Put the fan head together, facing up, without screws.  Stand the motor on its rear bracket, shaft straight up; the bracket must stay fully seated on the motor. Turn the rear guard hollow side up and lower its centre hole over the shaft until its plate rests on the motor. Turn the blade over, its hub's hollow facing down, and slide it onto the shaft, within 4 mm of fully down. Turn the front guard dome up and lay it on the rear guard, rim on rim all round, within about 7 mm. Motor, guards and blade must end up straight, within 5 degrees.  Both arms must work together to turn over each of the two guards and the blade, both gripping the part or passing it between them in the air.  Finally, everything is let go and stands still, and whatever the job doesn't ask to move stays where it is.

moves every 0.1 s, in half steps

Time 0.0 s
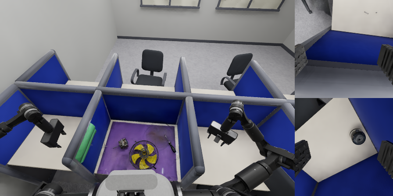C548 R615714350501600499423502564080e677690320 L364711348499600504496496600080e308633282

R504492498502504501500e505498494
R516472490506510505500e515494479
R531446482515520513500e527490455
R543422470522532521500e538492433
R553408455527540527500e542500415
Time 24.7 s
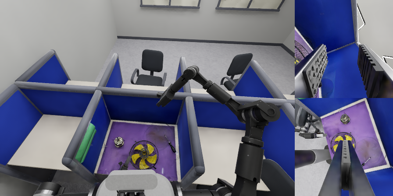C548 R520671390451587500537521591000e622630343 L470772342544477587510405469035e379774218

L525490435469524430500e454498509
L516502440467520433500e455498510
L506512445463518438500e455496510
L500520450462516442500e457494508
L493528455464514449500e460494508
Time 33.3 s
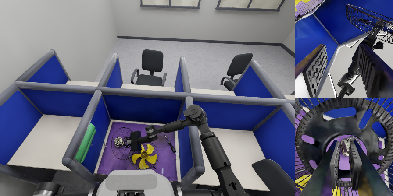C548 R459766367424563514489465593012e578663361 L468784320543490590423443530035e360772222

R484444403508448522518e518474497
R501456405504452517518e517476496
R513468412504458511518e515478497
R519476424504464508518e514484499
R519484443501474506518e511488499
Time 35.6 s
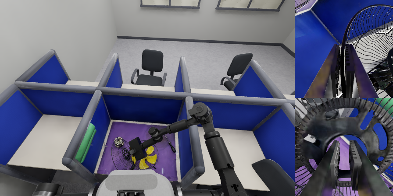C548 R462756342417552480455458579012e583657361 L479781332544488589424443530006e370777230

R500500500500500500518 L500500500500502500494
R500500500500500500518 L500500500500500500495
R501500498500500500517 L500502500500500500495
R500500497500500500517
R498500499500500500517
R500500500500500500517
R500500500500498500517
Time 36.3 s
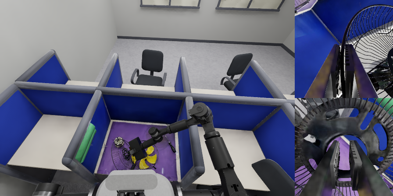C548 R462756342417552480455458579012e583657361 L479781332545488589424442531006e369777230

R500500500500498500493
R500500500500500500493
hold
R500500500500500500505
R500500500500500500505
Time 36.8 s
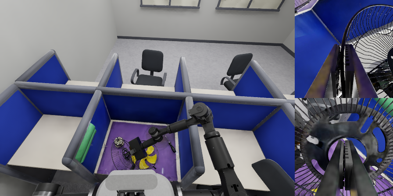C548 R462756341417552480454459579002e584656360 L479781332545488589424443531006e369777230

hold
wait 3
R525486508e523482498
R568458518e563452487
R575452523e571444483
R538474516e539470491
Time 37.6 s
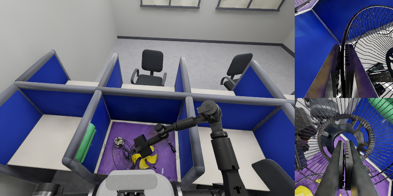C548 R472749344417552479454458578002e592649358 L479781332545488589424443531006e369777230

R509492508
hold
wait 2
R502506510506498499500e494496498
R505516535523490498500e478484495
R506528568542482493500e455470489
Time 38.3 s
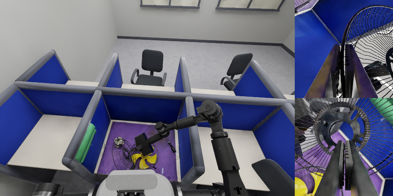C548 R474751349419555481450449570002e590646357 L479781332545488589424443531006e369777230

R509530596559474489500e437458482
R511522615568468487500e428452474
R509508627572464485500e422450469
R509492627571462483500e423454465
R505478613562464484500e430460465
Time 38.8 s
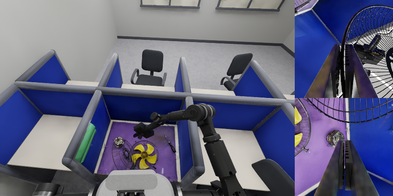C548 R477753381430572498429431508002e573635351 L479781332545488589424443531006e369777230

R501474589550472487500e445470470
R499480554530482491500e465482479
R500490518510494498500e486492491
hold
hold
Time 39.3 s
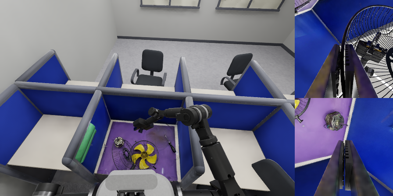C548 R477750391433574505426434488002e566631347 L479781332545488589424443531006e369777230

hold
hold
L503496500e503500497
L514490499503502503495e507502498
L527484502506506508495e512504502
L540474502511510512495e516504506
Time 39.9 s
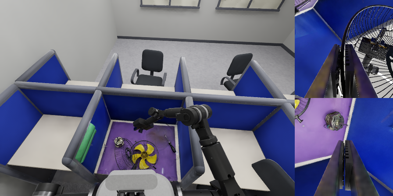C548 R477750391433574505426434488002e566631347 L483779332549488586428438532006e371778231

L548468501514512514495e519506508
L557466503517514520495e525508510
L563464506521516522495e531508513
L563466508522514526495e534510515
L562470513523512532495e538510516
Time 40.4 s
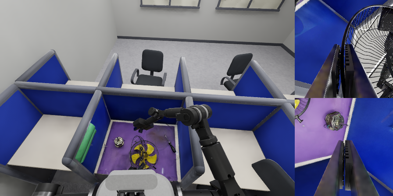C548 R477750391433574505426434488002e566631347 L500772332564486576450418527005e378780234

L560478519523510538495e543508517
L552486528524508540495e544508519
L543494536524506543495e546508520
L527502549523500548495e549506520
L513508560520494551495e554504519
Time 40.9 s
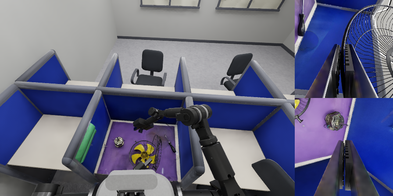C548 R477750391433574505426434488002e566631347 L511773341571502571495401509005e390782239

L494512573516490552495e553504523
L473514586512484554495e552502525
L450516591511480553495e555500525
L428512593506476552495e552498522
L406512591502470551495e553496523
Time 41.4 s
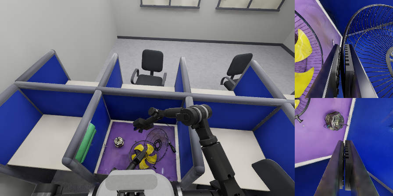C548 R477750391433574505426434488002e566631347 L497780365548530583548412504005e404782245

L390504585499466548495e552494525
L375502573494462545495e550494524
L362494560491460542495e549492522
L356492542488460537495e547490521
L357488525487460531495e544490519
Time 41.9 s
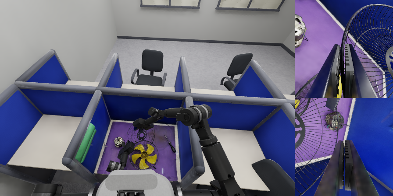C548 R477750391433574505426434488002e566631347 L458781380498549587573441534005e416780250

L361488507484458528495e542490519
L371488492484460523495e539490519
L385486482485462518495e534490515
L396486471484464516495e531490516
L415486468485470511495e527490512
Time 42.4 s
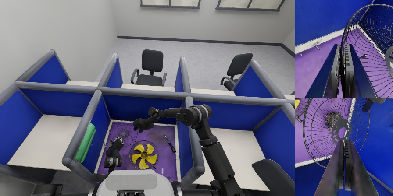C548 R477750391433574505426434488002e566631347 L425779375457557570565465568005e425778255

L430490468489474507495e522492508
L446492474491478505495e518494507
L464494478492486504495e513496506
L482496487497492500495e506498502
L494498498e503500500
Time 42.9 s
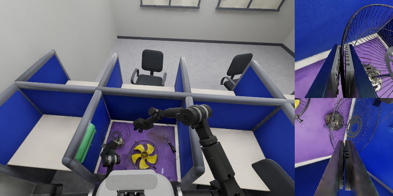C548 R477750391433574505426434488002e566631347 L414777369445560559555473579006e428776256

hold
hold
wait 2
L502528501e488504490
L509590502503500497495e467510470
L511638493501500496495e453514456
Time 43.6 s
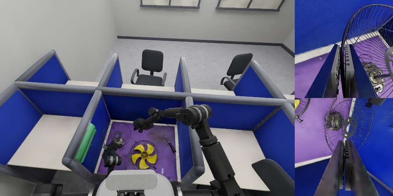C548 R477750391433574505426434488002e566631347 L416789371447559560554469578006e426777254

L504620485e461510462
L499554489e481504482
L498512496
hold
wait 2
L501502498501500498495
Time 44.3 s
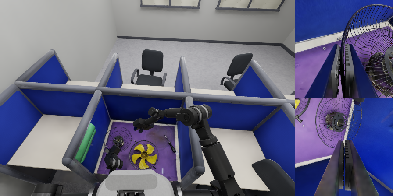C548 R477750391433574505426434488002e566631347 L416800369447560560554470579006e421778250

L500504497
L498504499e473510511
L500504500501500498495e464512515
L498500506
hold
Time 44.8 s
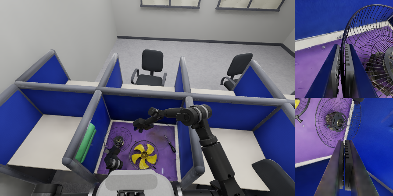C548 R477750391433574505426434488002e566631347 L416801369447560560554469578006e416780251

L500504500
L498504499e477506509
L500504500e474508512
L497502503
L500504500
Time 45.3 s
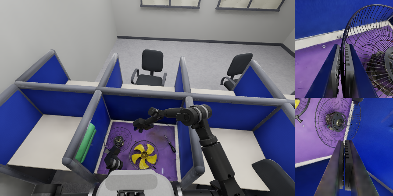C548 R477750391433574505426434488002e566631347 L416802369447560560554468578006e413781253

L500504500
L500504500e484504507
Le484504507
L497498503
hold
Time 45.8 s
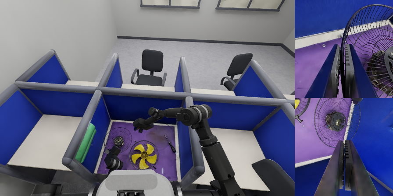C548 R477750391433574505426434488002e566631347 L416803369448560560554468578006e411781254

hold
hold
R500500500500500500540 L500500500501500498530
R500500500500500500540 L500500500501500498530
R500500500500500500540 L500502500500500500518
R500500500500500500540
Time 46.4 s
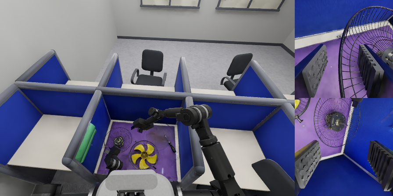C548 R477750391433574505426434488065e566631347 L416803369448560561553467578035e411781254

R500500500500500500524
R500500500500500500505
hold
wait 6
L523476475e519496487
L563428427499500502500e550486461
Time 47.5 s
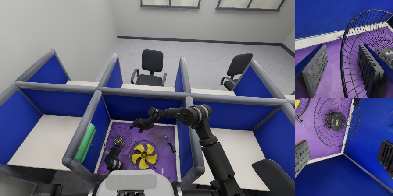C548 R477750391433574505426434488080e566631347 L419798365447559560553468578035e413781252

L572420419e557482456
L543462460e530490476
L512494492
hold
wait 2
R496502502e496502499
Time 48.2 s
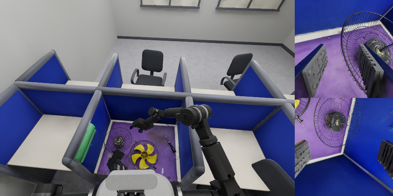C548 R477750391433574504426434488080e566631347 L427790357448560561554468578035e420779247

R485504508499508504500e496508505
R472506518500518510500e500518510
R464510525498524514500e500526516
R463516532494532516500e502536520
R468526538493540515500e502544523
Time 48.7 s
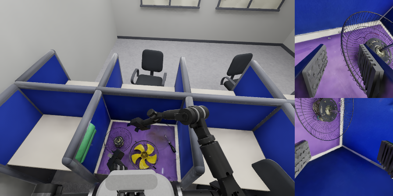C548 R469752398429567520432427505080e566638350 L427790357448560561554468578035e420779247

R478538539491546511500e501550524
R495552537486552507500e502556525
R508566528485554503500e502562525
R528586513477556496500e504568527
R543598492472554490500e504568524
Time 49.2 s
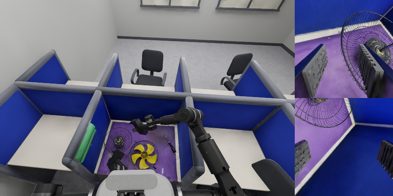C548 R472769407445571544447430548080e566652356 L427790357448560561554468578035e420779247

R557608469467552483500e502568520
R561610442463548479500e502568517
R563604417458542475500e501566514
R560594396456536474500e501562511
R555578387458530475500e501558508
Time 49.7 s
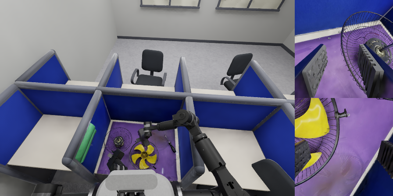C548 R490796387482594529463466587080e566669360 L427790357448560561554468578035e420779247

R547560383458522478500e502552507
R538544391461516481500e502544504
R530528408467512483500e500538503
R519516430476508488500e499528502
R508508460487504494500e500516500
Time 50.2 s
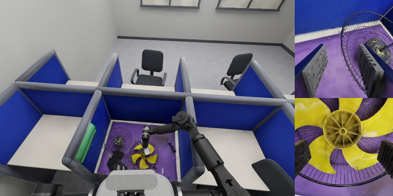C548 R499805364499600502472498596080e566678361 L427790357448560561554468578035e420779247

R503504487e500506500
hold
hold
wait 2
R500520503e496518499
R504556508498500496500e485550496
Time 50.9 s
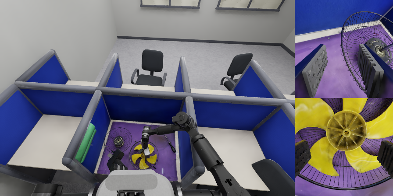C548 R499808364500600500473500596080e566681361 L427790357448560561554468578035e420779247

R505564507495500493500e482558493
R501534498e490532497
R500510497
hold
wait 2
R500508500e496506499
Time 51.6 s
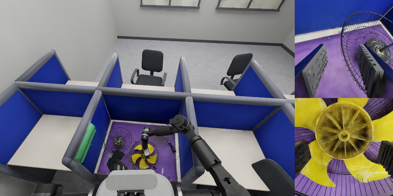C548 R500815364502600499473502596080e564688360 L427790357448560561554468578035e420779247

R501526498e493520496
R503532497501498498500e493526496
R501516496e494516498
R498504496
hold
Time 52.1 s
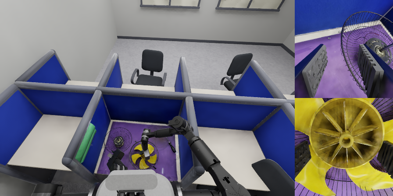C548 R500819364503600499472502596080e563691360 L427790357448560561554468578035e420779247

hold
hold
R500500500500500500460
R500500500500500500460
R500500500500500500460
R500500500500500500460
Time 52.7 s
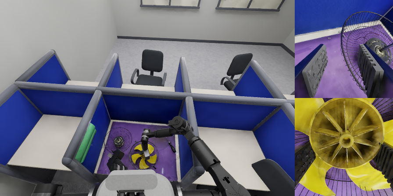C548 R500819364503600499472502596069e564690360 L427790357448560561554468578035e420779247

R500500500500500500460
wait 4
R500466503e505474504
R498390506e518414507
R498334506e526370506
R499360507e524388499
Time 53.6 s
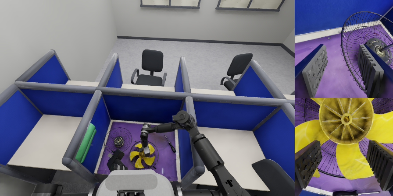C548 R500797363503600499472502596043e566676361 L427790357448560561554468578035e420779247

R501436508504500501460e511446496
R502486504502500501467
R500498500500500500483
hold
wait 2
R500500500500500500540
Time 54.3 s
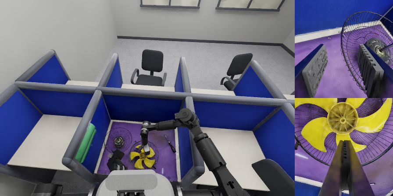C548 R500792364503600500472501596007e568669360 L427790357448560561554468578035e420779247

R500500500500500500540
R500500500500500500540
R502500501500500500540
R500500500500500500530
R500500500500500500511
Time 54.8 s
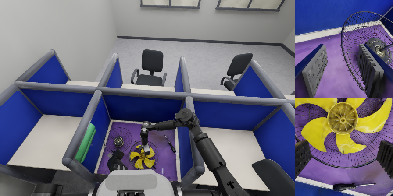C548 R500792364503600500472501596079e568670361 L427790357448560561554468578035e420779247

hold
hold
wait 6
R494542495489518507500e512540507
R487620484472552521500e537612515
R495638481472558521500e542626512
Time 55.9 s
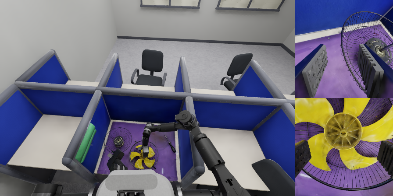C548 R497806362492599489494511599080e571680362 L427790357448560561554468578035e420779247

R510574485485528506500e523568504
R506518492494506501500
hold
hold
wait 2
R496510499e496508499
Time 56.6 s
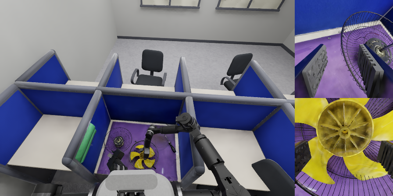C548 R499812361489598485502515599080e574689363 L427790357448560561554468578035e420779247

R491530495e490526497
R491534492e491530495
R494518492e494516498
R498504496
hold
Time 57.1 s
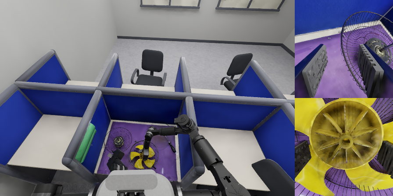C548 R497817360489598485502516599080e572693362 L427790357448560561554468578035e420779247

hold
hold
R499500502499500502460
R500500500499500502460
R502500501500500500460
R500500500500500500460
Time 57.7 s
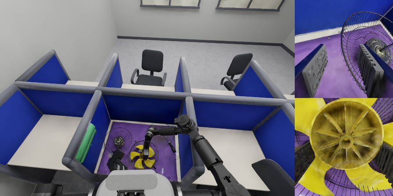C548 R497817360489598485502516599070e573693362 L427790357448560561554468578035e420779247

R500500500500500500460
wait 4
R500492500e502492501
R500476500e503480503
R500472500e505478504
R500486503e503488503
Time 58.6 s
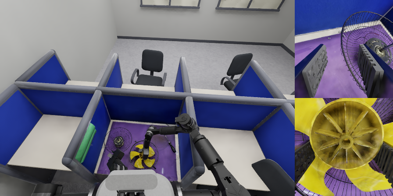C548 R497813360488598484501516599070e573690362 L427790357448560561554468578035e420779247

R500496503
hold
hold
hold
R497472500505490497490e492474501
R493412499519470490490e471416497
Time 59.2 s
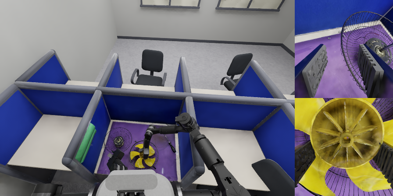C548 R497808360492599487496512599059e572686362 L427790357448560561554468578035e420779247

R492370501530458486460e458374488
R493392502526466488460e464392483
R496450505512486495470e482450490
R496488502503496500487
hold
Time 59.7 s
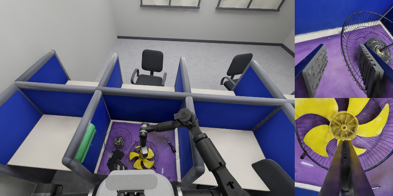C548 R495791360499600500478500597000e566669360 L427790357448560561554468578035e420779247

hold
hold
R501500498500546500540
R500500500500590500540
R502500501501594498540
R502500501501594498540e507512504
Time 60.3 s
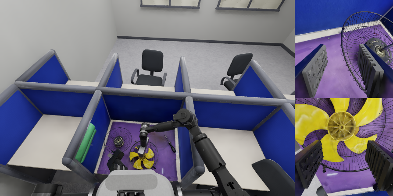C548 R496791360500600501541499591060e565667360 L427790357448560561554468578035e420779247

R502500501500594500529e513518506
R497502497499596502511
R500500500500596500500
R500500500500596500500e506508502
R502500501500550500500e509512505
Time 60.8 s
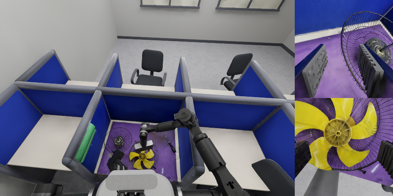C548 R496791360500600501597500525079e566670360 L427790357448560561554468578035e420779247

R498500499500506500500
hold
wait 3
R495524493491500505500e509526505
R488576483476500516500e528578513
R491614477468502523500e541616513
